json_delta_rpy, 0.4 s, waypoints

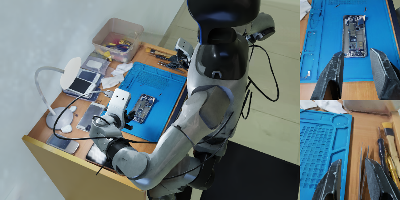R 159 -248 49, 87 -7 -49, -6 -100 4, 25. L 228 43 103, -15 -80 -58, -98 17 1, 28. Camera 31 527 859, 15 -58 -80, -97 -26 0

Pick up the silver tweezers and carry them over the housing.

{"right": {"position": {"x": -31.3, "y": -5.4, "z": -6.5}, "rotation": {"roll": 2.6, "pitch": 1.4, "yaw": -9.2}, "grip": 0.29}, "left": {"position": {"x": 0.0, "y": -0.1, "z": 0.0}, "grip": 0.33}}
